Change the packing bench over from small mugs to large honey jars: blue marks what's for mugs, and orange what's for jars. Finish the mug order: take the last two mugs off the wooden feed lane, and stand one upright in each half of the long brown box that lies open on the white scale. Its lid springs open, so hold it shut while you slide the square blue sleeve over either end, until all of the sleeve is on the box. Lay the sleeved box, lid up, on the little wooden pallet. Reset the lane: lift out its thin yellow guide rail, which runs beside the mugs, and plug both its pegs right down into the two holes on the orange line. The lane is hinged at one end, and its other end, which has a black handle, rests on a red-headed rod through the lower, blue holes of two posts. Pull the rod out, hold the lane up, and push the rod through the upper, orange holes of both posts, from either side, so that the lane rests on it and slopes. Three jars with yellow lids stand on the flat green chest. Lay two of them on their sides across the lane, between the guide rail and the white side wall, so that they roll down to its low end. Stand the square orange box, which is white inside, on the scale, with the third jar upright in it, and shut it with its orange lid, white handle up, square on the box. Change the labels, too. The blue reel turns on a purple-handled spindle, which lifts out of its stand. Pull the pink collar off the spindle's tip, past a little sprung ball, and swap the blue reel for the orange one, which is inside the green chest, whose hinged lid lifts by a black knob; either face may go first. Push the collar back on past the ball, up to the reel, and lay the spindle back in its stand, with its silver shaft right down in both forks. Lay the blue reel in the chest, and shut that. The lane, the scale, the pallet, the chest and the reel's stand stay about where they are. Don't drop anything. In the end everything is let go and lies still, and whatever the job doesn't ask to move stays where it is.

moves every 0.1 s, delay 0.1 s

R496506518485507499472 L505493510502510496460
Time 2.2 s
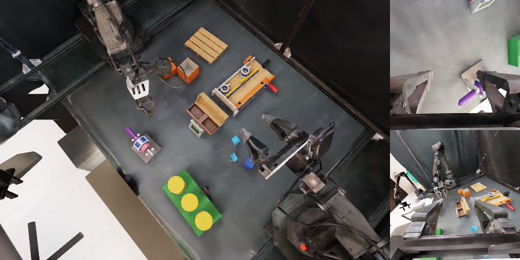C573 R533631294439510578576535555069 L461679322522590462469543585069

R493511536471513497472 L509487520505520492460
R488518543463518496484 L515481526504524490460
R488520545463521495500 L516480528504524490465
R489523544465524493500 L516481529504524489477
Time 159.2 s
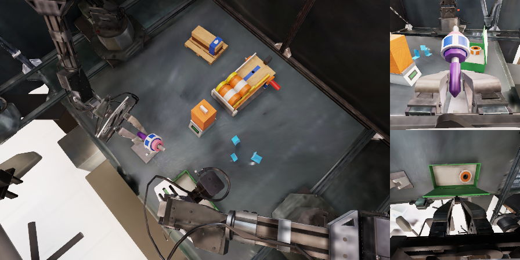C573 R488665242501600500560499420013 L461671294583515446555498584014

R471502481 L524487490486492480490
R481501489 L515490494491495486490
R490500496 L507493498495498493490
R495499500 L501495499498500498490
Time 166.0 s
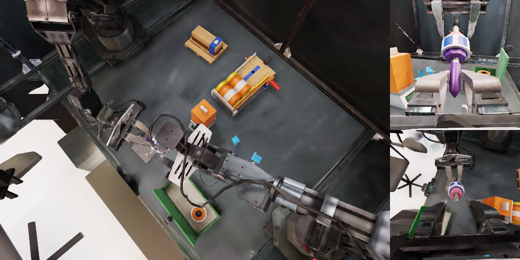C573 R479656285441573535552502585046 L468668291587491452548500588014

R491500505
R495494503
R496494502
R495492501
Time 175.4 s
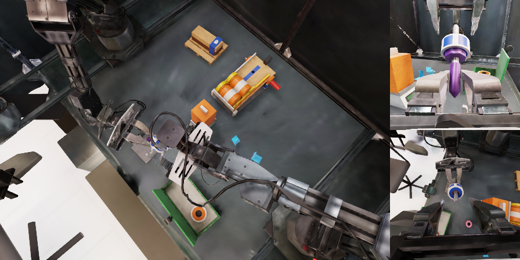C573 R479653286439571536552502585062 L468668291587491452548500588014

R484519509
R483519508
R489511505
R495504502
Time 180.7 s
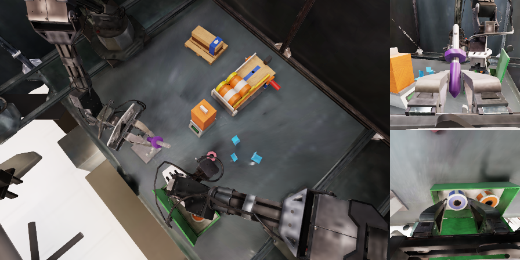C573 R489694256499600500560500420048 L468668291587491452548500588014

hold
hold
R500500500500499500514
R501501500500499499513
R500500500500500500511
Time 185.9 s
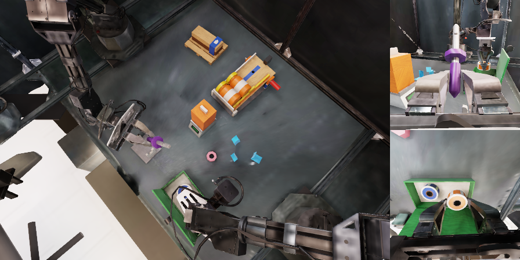C573 R501682241501600503565501424048 L468668291587491452548500588014

R489448532521458504490
R488452535523453504490
R487454536524452504490
R486454536524452505490
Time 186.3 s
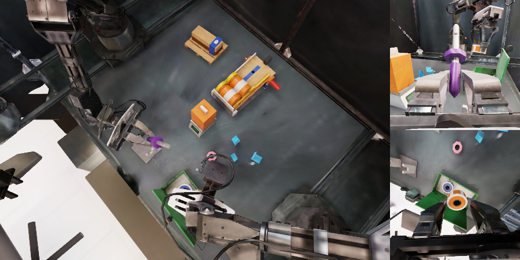C573 R499665251492597524594515470048 L468668291587491452548500588014

R487455537524453506490
R489456539524454505490
R491458540524455505490
R489459540524455505490
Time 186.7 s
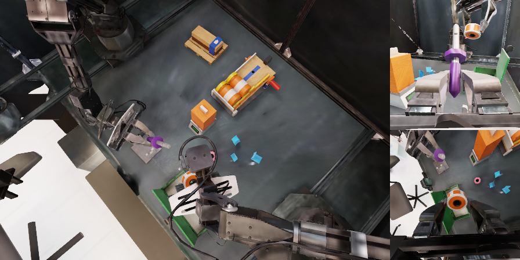C573 R496651263468587538591518536048 L468668291587491452548500588014

R488462539523456506490
R481479537518465506490
R476495536513475505490
R473510526506488504490
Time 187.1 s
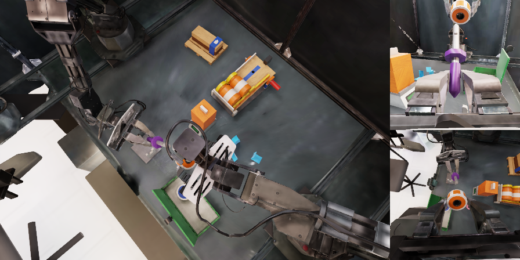C573 R491642276446576536558503581048 L468668291587491452548500588014

R473516520501497504490
R480507512500500504490
R488498507501501503490
R493492506502501503490
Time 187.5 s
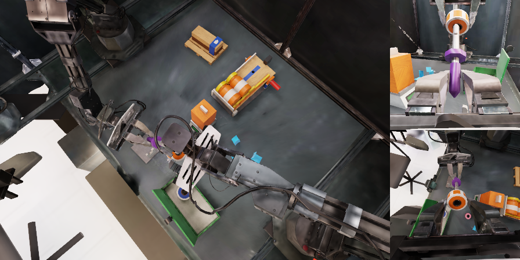C573 R485648281442575533552502586048 L468668291587491452548500588014

R494491505502500503490
R495492504
R495491503
R496494503
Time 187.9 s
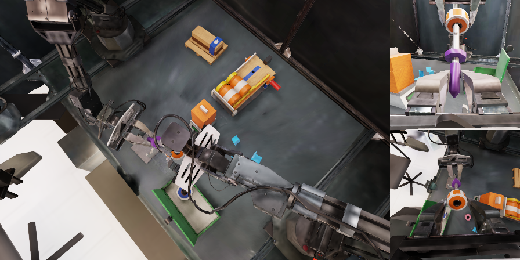C573 R484648282441574534552502586048 L468668291587491452548500588014

R498495503
R499497502
hold
hold
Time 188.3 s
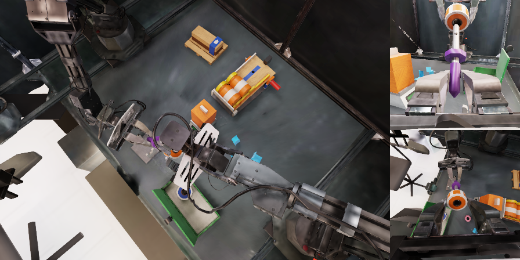C573 R484646282440573535552502586048 L468668291587491452548500588014

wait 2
R499500501
R499502500
R500503501
R499502500
R499503501
R499503501
R496505502
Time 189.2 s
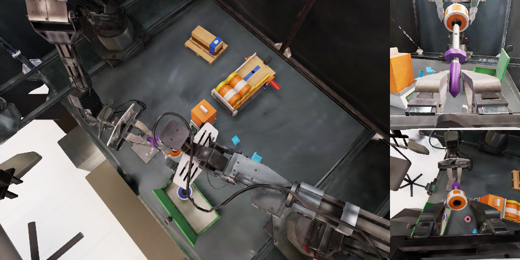C573 R483647283440572535552502585048 L468668291587491452548500588014

R494507503
R493509504
R491511504
R490512505
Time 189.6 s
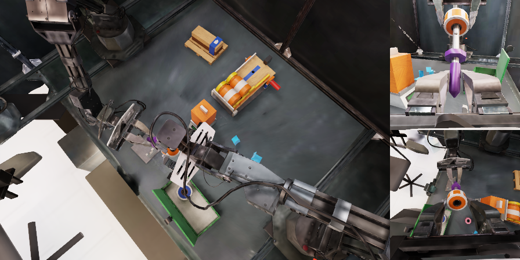C573 R481649284440573534552502585048 L468668291587491452548500588014

R489514506
R487514507
R486516508
R486519508
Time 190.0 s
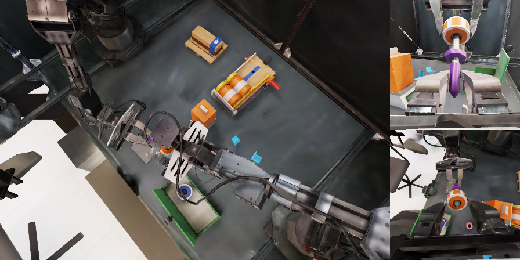C573 R477654286440572535552502586048 L468668291587491452548500588014

R485519508
R490512504
R496504503
hold
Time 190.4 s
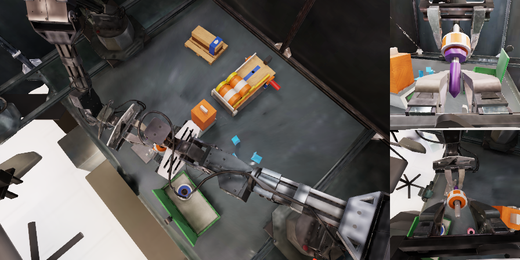C573 R473660289441573534552502586048 L468668291587491452548500588014

hold
hold
R500500500500500500514
R500500500500500500513
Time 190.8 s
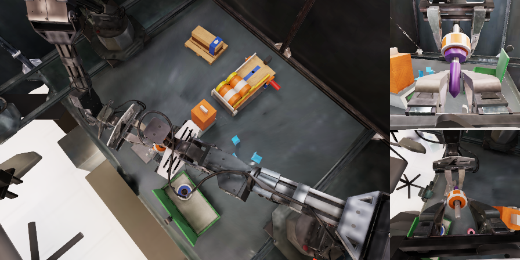C573 R473660289441573534552502586048 L468668291587491452548500588014

R500499500500500500511
hold
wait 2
R511488494
R521475488
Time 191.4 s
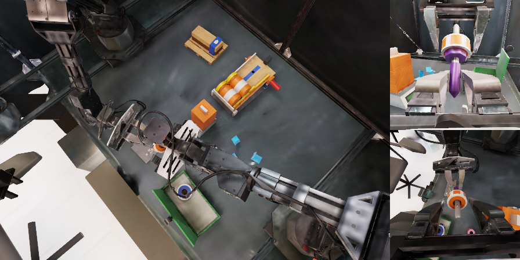C573 R473659289441573534552502586060 L468668291587491452548500588014

R529465483
R532466481
R538486484495501492500
R545506489490503485500
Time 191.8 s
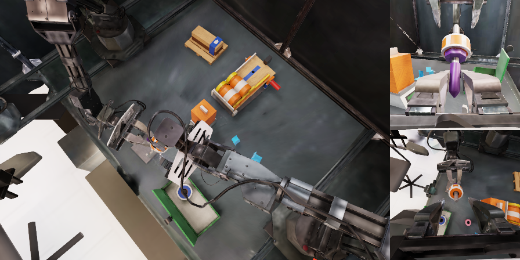C573 R482648284441573534552502585060 L468668291587491452548500588014

R549536498484504476500
R550554503480505471500
R548563506479506468500
R547564505479506467500
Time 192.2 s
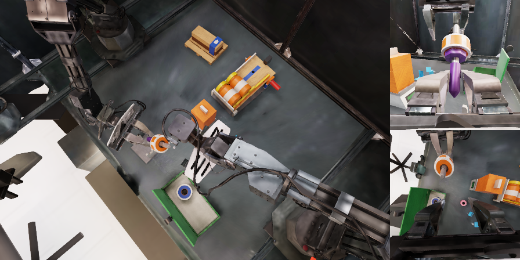C573 R498660283466592521557502582060 L468668291587491452548500588014

R538562503483504473500
R531558503486503479500
R518551501492501488500
R510546500496500493500
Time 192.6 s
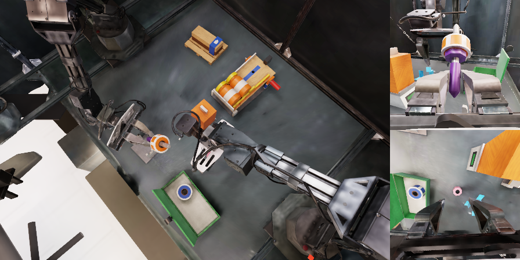C573 R510681285495600503562501579060 L468668291587491452548500588014

R505529497498500497500
R505515495
R505507495
R506505495
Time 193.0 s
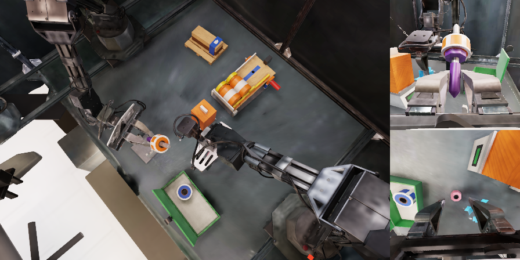C573 R511689286498600501562500579060 L468668291587491452548500588014

R506504495
R506504495
R504503497
R503502497
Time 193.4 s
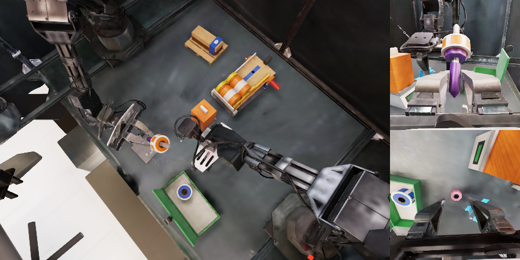C573 R512690286499600501562500579060 L468668291587491452548500588014

R502501499
hold
hold
hold
R500506500500500500484
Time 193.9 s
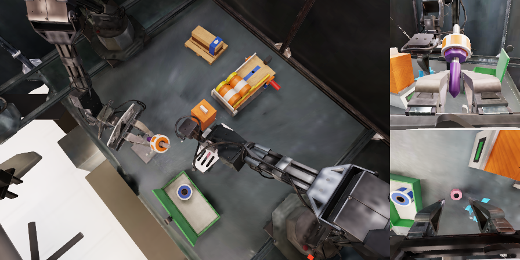C573 R512690285500600500562500578060 L468668291587491452548500588014

R499512500500500500484
R499517499500499500491
R499517499
R500511499
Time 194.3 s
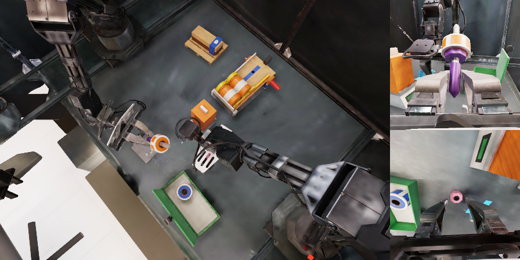C573 R512694285500600500562500579045 L468668291587491452548500588014

R500505499
hold
hold
hold
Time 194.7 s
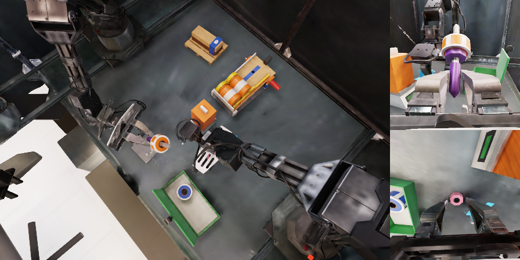C573 R512696285500600500562500579045 L468668291587491452548500588014

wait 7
R499500500500500500460
R500500500500500500460
R500500501500501500471
R500500500500500500471
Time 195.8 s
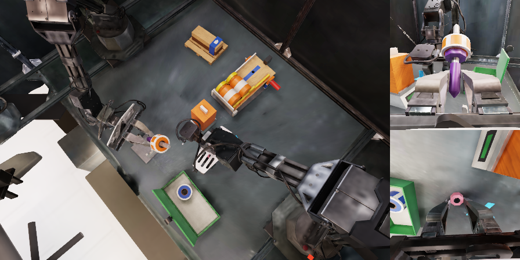C573 R512696285500600500562500579030 L468668291587491452548500588014

R499500500500500500471
R499480500
R499460501
R493441501503500504490
R489433501506499508490
R479430497511498516490
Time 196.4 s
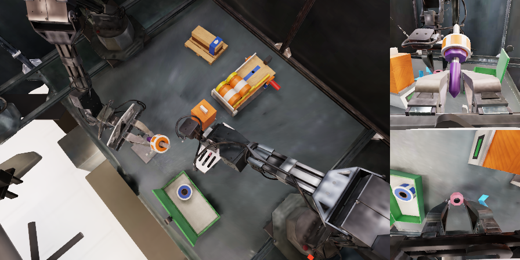C573 R513684284500600500562500579030 L468668291587491452548500588014

R471428493515497523490
R465428489518496528490
R466431486519496529490
R465433487519496529490
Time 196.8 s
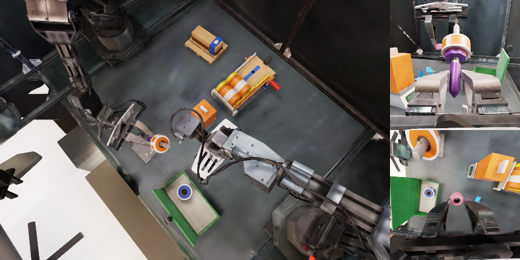C573 R504660282473595518559502581030 L468668291587491452548500588014

R463435486518495528490
R463462496514497522490
R463488503510498515490
R468510509505499508490
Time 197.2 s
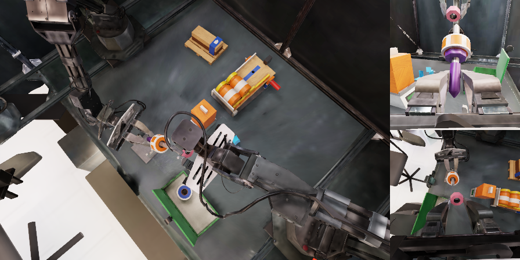C573 R491642280446577533555502584030 L468668291587491452548500588014

R473520510502499503490
R484515507
R491505503
R494497501
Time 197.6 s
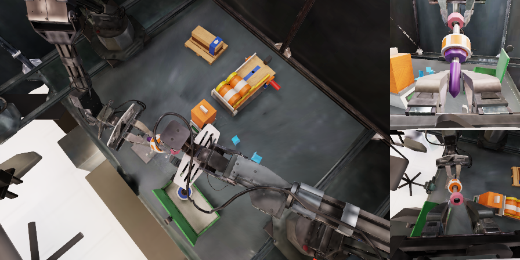C573 R485648283443574535554502584030 L468668291587491452548500588014

R496497501
R496496500
R496496500
R496497500
R496497500
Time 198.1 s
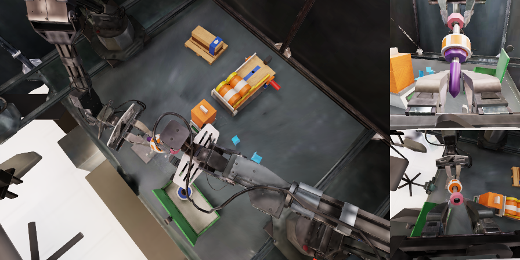C573 R484648283443574535554502584030 L468668291587491452548500588014

R497498500
hold
hold
hold
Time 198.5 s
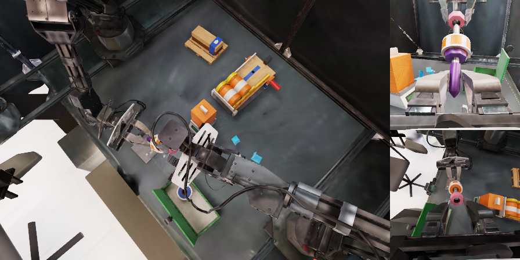C573 R483647283442574535554502584030 L468668291587491452548500588014

hold
R500501500
R499502500
R498502500
R498502500
R498502500
R498501501
R497504501
